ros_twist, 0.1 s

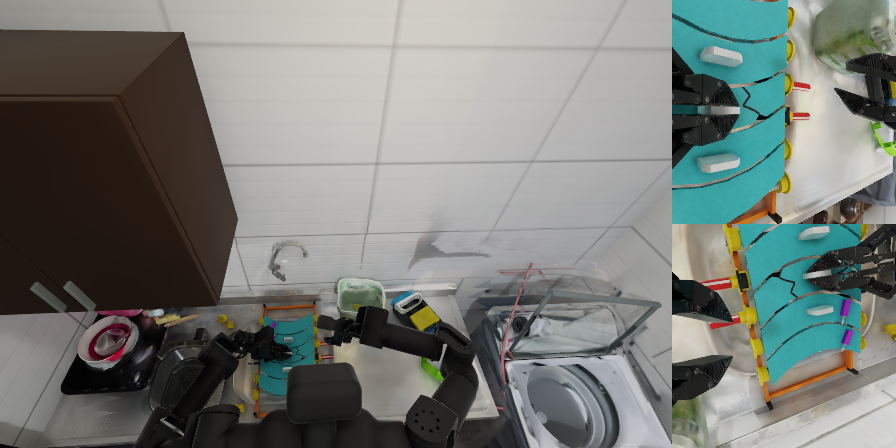R 442 -22 136, 32 40 -86, 95 -19 26, 38. L 377 143 81, 6 -71 -70, -100 -8 0, 8. Camera -107 -14 1352, 70 -3 -72, -1 -100 3

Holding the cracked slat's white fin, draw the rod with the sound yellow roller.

right_twist: {linear: {x: -0.025, y: -0.009, z: -0.165}, angular: {x: -0.18, y: -0.12, z: 0.67}}
right_gripper: {position: 0.040}
left_twist: {linear: {x: 0.000, y: 0.000, z: 0.000}, angular: {x: 0.00, y: 0.00, z: 0.00}}
left_gripper: {position: 0.000}
